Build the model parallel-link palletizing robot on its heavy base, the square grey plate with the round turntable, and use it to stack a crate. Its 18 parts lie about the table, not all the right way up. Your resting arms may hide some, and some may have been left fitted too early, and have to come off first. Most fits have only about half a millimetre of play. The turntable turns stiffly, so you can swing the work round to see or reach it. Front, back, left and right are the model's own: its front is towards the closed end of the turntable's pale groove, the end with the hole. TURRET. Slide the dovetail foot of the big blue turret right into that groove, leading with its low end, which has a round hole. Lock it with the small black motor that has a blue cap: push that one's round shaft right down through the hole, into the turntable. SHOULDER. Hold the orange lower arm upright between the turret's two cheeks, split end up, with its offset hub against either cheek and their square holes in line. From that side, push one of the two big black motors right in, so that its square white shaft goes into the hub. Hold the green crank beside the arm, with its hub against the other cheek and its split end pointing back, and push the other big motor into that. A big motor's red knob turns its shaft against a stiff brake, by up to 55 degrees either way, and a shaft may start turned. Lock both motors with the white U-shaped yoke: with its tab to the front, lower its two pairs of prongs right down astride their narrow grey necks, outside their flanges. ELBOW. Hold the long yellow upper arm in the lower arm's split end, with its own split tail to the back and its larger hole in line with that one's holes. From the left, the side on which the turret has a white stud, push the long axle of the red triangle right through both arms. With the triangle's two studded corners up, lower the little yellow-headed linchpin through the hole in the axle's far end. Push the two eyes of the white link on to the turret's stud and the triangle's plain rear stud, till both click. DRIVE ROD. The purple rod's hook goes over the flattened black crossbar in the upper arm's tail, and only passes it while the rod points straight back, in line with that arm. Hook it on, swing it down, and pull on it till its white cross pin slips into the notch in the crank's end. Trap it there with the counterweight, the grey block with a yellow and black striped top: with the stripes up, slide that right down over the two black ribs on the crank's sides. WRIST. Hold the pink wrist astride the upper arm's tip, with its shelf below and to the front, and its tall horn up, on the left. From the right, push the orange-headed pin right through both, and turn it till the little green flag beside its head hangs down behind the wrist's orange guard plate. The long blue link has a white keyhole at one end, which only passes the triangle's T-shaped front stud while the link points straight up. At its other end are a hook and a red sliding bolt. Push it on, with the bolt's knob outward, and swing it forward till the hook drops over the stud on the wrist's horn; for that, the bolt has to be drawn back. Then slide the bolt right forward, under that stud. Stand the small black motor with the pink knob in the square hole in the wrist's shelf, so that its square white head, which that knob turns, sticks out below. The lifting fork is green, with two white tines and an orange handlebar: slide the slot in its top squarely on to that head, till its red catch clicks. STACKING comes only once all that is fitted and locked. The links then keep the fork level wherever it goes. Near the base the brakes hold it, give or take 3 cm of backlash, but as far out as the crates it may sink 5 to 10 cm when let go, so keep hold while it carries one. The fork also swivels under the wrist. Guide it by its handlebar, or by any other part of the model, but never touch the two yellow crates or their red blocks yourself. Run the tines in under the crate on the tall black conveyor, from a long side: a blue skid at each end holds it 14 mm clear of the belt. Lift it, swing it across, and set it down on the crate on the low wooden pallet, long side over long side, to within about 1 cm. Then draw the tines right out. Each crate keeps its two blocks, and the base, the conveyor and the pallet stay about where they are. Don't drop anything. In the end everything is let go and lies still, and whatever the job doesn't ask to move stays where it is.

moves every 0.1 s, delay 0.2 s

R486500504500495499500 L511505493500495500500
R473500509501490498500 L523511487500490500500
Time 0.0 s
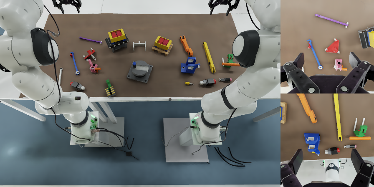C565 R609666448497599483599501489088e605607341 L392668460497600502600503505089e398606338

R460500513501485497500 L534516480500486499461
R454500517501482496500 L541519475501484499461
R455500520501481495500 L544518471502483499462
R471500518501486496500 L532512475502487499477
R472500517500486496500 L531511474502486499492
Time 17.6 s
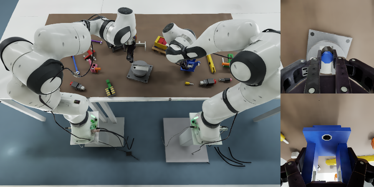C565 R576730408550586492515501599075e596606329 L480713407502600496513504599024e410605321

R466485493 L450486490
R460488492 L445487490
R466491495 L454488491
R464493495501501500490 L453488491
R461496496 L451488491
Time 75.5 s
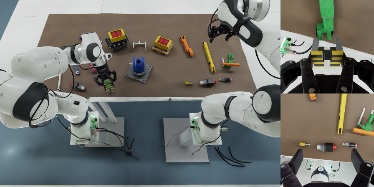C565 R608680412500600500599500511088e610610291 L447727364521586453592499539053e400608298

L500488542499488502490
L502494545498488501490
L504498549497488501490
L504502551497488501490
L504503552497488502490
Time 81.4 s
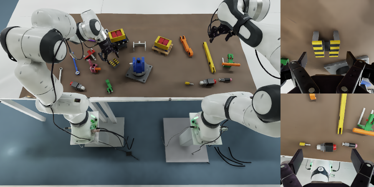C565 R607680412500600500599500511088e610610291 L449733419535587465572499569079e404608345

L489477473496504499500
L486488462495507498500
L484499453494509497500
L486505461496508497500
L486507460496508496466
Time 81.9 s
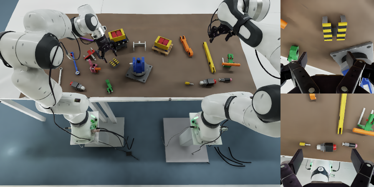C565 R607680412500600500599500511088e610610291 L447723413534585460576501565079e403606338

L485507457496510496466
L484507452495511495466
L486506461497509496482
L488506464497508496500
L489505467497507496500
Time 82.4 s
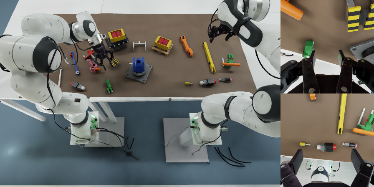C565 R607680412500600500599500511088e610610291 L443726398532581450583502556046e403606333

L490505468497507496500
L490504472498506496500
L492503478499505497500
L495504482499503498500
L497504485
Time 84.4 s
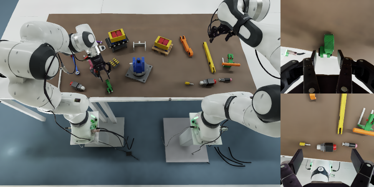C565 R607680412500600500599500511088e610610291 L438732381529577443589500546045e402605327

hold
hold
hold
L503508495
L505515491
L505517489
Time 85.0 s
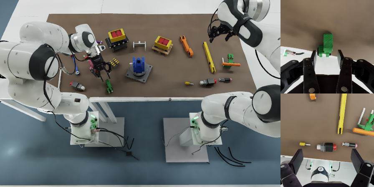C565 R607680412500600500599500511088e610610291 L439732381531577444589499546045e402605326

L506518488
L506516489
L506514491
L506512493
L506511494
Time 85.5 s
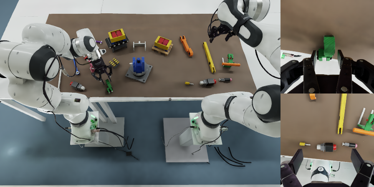C565 R607680412500600500599500511088e610610291 L440737377531577444588498547045e403605326

L507511494
L507509495
L507510495
L507510495
L507509496
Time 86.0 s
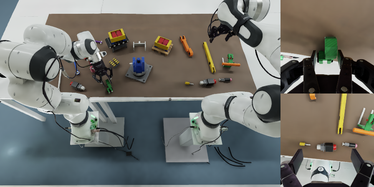C565 R607680412500600500599500511088e610610291 L441739375531577445588498548045e403605326

L506508497
L506506498
L505506499
L506505500
L505505500
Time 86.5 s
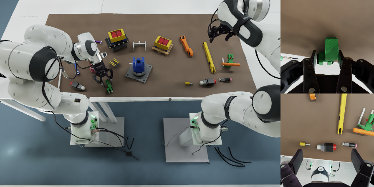C565 R607680412500600500599500511088e610610291 L441740374531577445588498547045e403605326

L504504501
L502503502
L501500503
L500499504
L500498503
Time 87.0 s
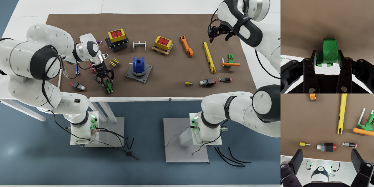C565 R607680412500600500599500511088e610610291 L443742373530577443589499546045e404605328

L499498502
L499498500
L499498499
L500498498
L500498498
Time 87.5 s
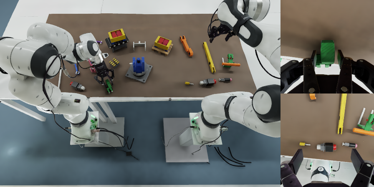C565 R607680412500600500599500511088e610610291 L443742374531576443588499547045e404605329

L499498498
L499498498
L499498499
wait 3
L499499500500500501460
L499499500500500501460
L499499500500500501460
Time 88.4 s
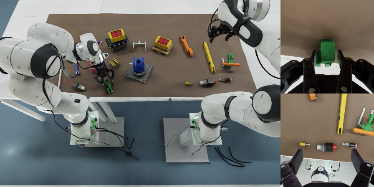C565 R607680412500600500599500511088e610610291 L443742374531576443589499546045e404605329

L499500500500500501470
L498500499500500501479
L498500499500500501479
L498500499500500501479
hold
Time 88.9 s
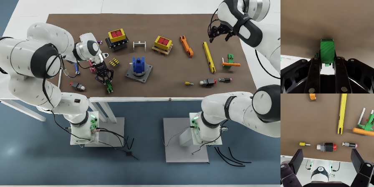C565 R607680412500600500599500511088e610610291 L443742374531576443589499547021e404605329

hold
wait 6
L504488499
L509477499
L524473497
L537474496
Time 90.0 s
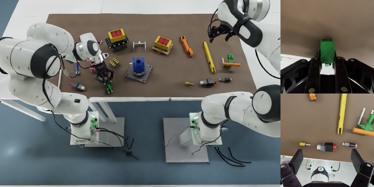C565 R607680412500600500599500511088e610610291 L443741373530576442589500547021e404605328

L547479494
L555485492
L556490492499498497490
L548494494499498496490
L541503497499498496490
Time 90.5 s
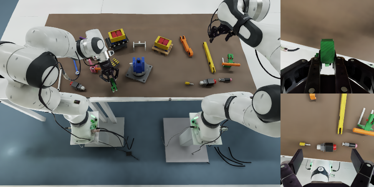C565 R607680412500600500599500511088e610610291 L454733371527577443589502545021e404605322

L535510500499497496490
L530514501499497496490
L524518502498497497490
L519520502498497497490
L517521503497497497490
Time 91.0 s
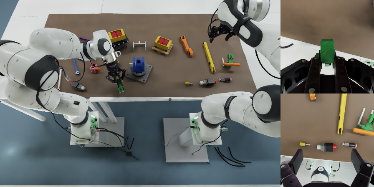C565 R607680412500600500599500511088e610610291 L463732369527578443590501544021e406605322

L516520503497497497490
L515519502498497496490
L515518502498498496490
L515516502498498496490
L515514501498499496490
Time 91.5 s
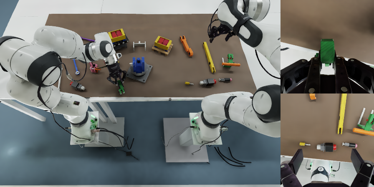C565 R607680412500600500599500511088e610610291 L464737369527578443589502545021e407605326

L515513501499499495490
L515512502499499495490
L515511502499499495490
L514510502499499495490
L514509502499499495490
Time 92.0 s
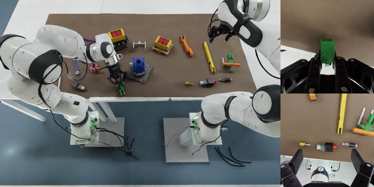C565 R607680412500600500599500511088e610610291 L464739369527578443589502546021e407605328

L514509502499499495490
L514509501499499495490
L512508501499499496490
L508506501499500497490
L505503501
L503499502
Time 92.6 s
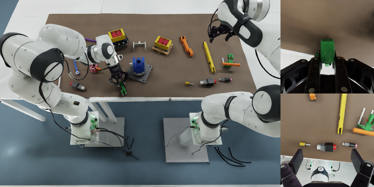C565 R607680412500600500599500511088e610610291 L467741369530576443589500547021e408606330

L501498502
L500498501
hold
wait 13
R514496505500505502500 L499499500500500500526
R527492509499510504500 L499499500500500500526
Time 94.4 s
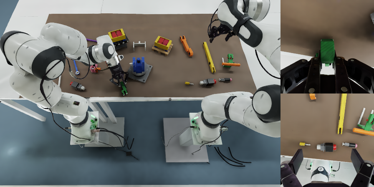C565 R607680412500600500599500511088e610610291 L468742369531576442589499546021e408606332

R526492509499509504500 L499499500500500500526
R533489513499511505475 L498496503500500500518
R535488517497512506475 L497493505500500500506
R540487520496514508477 L495490508
R531491519495511507494 L494491507
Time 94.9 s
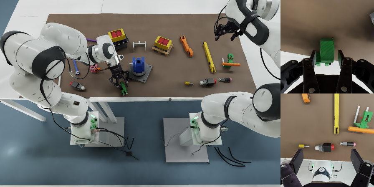C565 R616678413496600502600504501078e610610292 L468741370531576443589499546047e408606332

R532491522495512508500 L492489508
R533491524494512508500 L490488509
R538489525493514509500 L488486510
R530491522494512508500 L487489508
R532491524494512508500 L486490509500502503500
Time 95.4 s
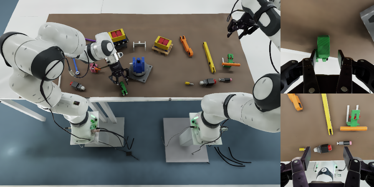C565 R630674416489599502598511486063e611608297 L469737372533575443588497547047e407606331

R534491525493512508500 L485490509500502503500
R539489526493514509500 L485488511500502504500
R532491524494511507500 L486491509500502504500
R534491525493512507500 L484486509501501504500
R535491526493512508500 L481481508502501505500
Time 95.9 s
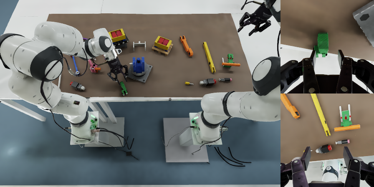C565 R643671420481598501594518470063e612606307 L467733376534575443588496547047e407605330

R541490527492514509500 L479476508503501506500
R534492524494511507500 L480480506503500506500
R531502519493511507500 L477474500507500509500
R525511513493511507500 L474470493510499511500
R524516508492513509500 L470464487513499513500
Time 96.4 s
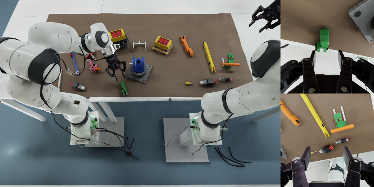C565 R656667424473596500586524455063e614605320 L464726379533576445589495546047e405605324

R519514507493511507500 L472470486512499512500
R506519500493511507500 L470470483514499512500
R493524495493512508500 L470471481515498513500
R482530488493513509500 L469469479515498513500
R482528489494510508500 L473476482513498512500
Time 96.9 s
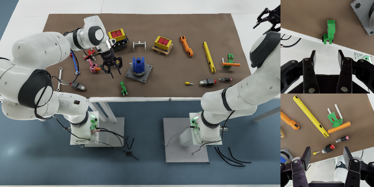C565 R663672422467594497577525441063e616606327 L459713376528585455589495545047e402607304

R480529485495511508500 L472474482514498512517
R477528484496512508500 L472473482515498513517
R474530480496514508500 L470469481516498514517
R477524484497512507500 L475476485514498512505
R476524483497512507500 L475474484514497512500
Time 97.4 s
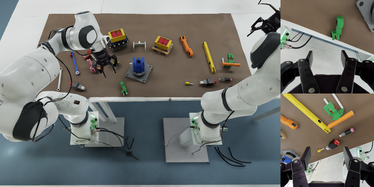C565 R658683416459591493566524429063e616606325 L452700371520593468590496544061e398615282

R475525483496513508500 L474473483515497512500
R473529481495514508500 L472470481516497513500
R478524485497512507500 L476475485514497511500
R478525484496512507500 L482475479515497511500
R476526483495513507500 L486477473516497512500
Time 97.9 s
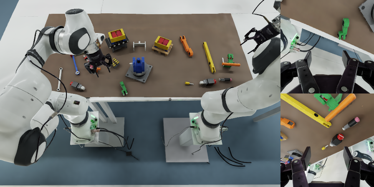C565 R650693408451587492553522418063e615605319 L446688364512598483590497543064e394627265

R474529481494514507500 L488476467517497513500
R479523486496512506500 L489481475515496512500
R479523485496512506500 L496490473516496511500
R478524484495513507500 L502499471516496511500
R476527481493514507500 L508505466517496512500
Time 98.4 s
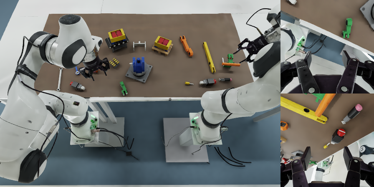C565 R643704399444583491541518410063e614605315 L444679354504600498590497543064e390642253

R480521486495511506500 L507506473514496510500
R480523486495512506500 L512516481515496508500
R479523485494513506500 L516526489515496507500e483531490
R477527482492514507500 L520537493516496508500e482527493
R482521486494512505500 L516533499514496506500
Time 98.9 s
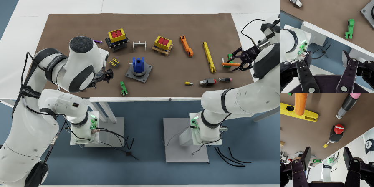C565 R636714392438578490528511405063e614605313 L448680343492599515591500542064e385655247

R483520488495511505500 L515536505514497505500
R484519490495511505500 L514537510515497505500e486511499
R482521489494511505500 L516541514517497505500e489509499
R486517492496510505500 L512535512514498505500
R488516496497508504500 L513536511514498505500
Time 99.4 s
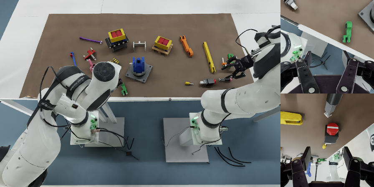C565 R628723384433573490517502402063e614605313 L456692342484594530590502544064e382661245

R490514499499506503500 L515538512514498505500
R490515501499505502500 L518542513515498506500e505497500
R492512503500505501500 L514535511513498506500e505493501
R495508505500504501500 L516537511512499506500
R498504507500503501500 L519539510512499506500
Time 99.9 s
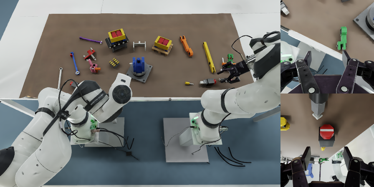C565 R623729380430571491512499401063e614605313 L462705346477585547590500545064e383665244

R500501508501503501500 L522545511512499507500
R501500509 L518538509510498506500
R501500509 L518536509509498506500
R501500508 L519532508508498505500
R502501506 L519531507507499505500
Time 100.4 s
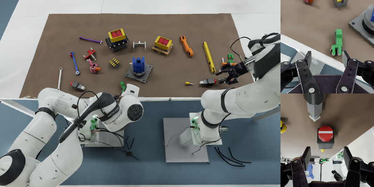C565 R622731380429570491511499401063e614605313 L467718350471574560590499544064e387669242

R502501504 L517530505506499504500
R502501502 L515525503505499503500
R502501501 L511521503503499502500
R503502500 L508518503e514485503
R503502500 L505516503e512484503
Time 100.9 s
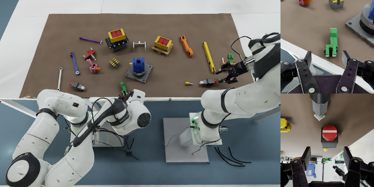C565 R622730381429570494509500400063e614605313 L471727353466566567589500545064e395672240

R503502500 L504516503
R502501501 L503517502
L502518502
L502517502
L501515501
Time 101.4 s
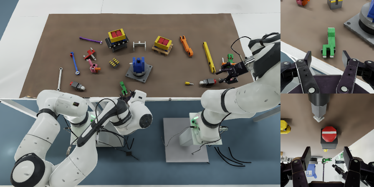C565 R622731381429570494508499400063e614605314 L472730355465564569589500545064e398673240

L501512500
L501511499
L501510498
L501510498
L501510498
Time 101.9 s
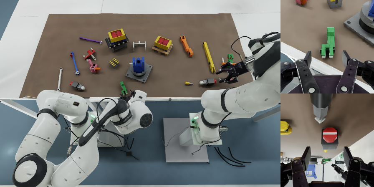C565 R622731382429570493509499400063e614605315 L472731356465564569589500545064e399673240

L500509498
L500507498
L499504499
hold
L499498501
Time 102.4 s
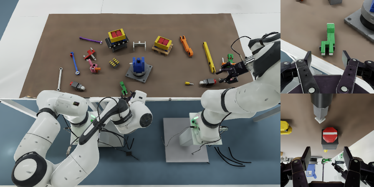C565 R622731382429570493509499400063e614605315 L472734355466565567589500545064e400670241

L500496502
L500495502
L500495502
R493505498 L496502509503500501500
R487510496499500499500 L494508514
R484513495 L492510516
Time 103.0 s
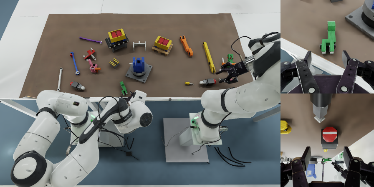C565 R622731382429570493509499400063e614605315 L472735355466566566589501546064e400668241

R482516495 L492512516
R484516496 L494512513
R486515498 L495512510
R488513498 L497512507
R489512499 L497512506
